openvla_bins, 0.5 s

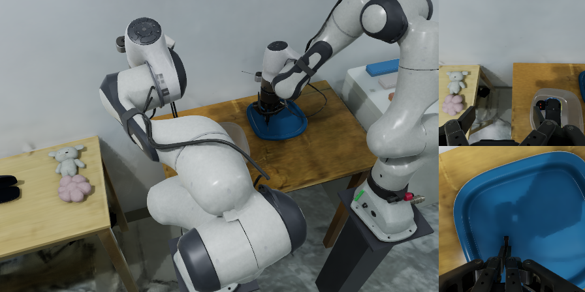R 195 -113 1580, 1 65 76, 100 0 -1, 5. L -208 -164 1118, -15 19 97, 95 -25 19, 87. Camera 1164, 0 -64 -77

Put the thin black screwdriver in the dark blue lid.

128 128 128 128 128 128 1 128 128 128 128 128 128 255
